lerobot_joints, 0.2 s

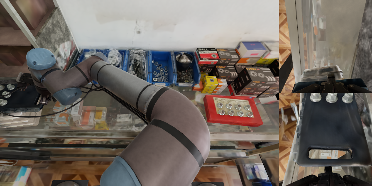R joints 137 -49 67 -129 -75 138, 416 440 165, 5 42 -91, 100 4 7, 0. L joints 138 -57 71 -90 -109 139, 399 823 164, 10 -39 -91, 99 5 9, 0. Camera 77 1 759, 54 0 -84, 1 -100 1
{"right_j1.pos": 137.4, "right_j2.pos": -49.5, "right_j3.pos": 67.0, "right_j4.pos": -128.7, "right_j5.pos": -75.4, "right_j6.pos": 137.8, "right_grip.pos": 0, "left_j1.pos": 137.9, "left_j2.pos": -57.4, "left_j3.pos": 71.0, "left_j4.pos": -90.1, "left_j5.pos": -109.4, "left_j6.pos": 139.2, "left_grip.pos": 0}

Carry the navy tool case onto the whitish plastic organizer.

{"right_j1.pos": 137.3, "right_j2.pos": -49.5, "right_j3.pos": 67.1, "right_j4.pos": -128.8, "right_j5.pos": -75.1, "right_j6.pos": 137.6, "right_grip.pos": 0, "left_j1.pos": 138.0, "left_j2.pos": -57.3, "left_j3.pos": 70.9, "left_j4.pos": -90.0, "left_j5.pos": -109.5, "left_j6.pos": 139.3, "left_grip.pos": 0}
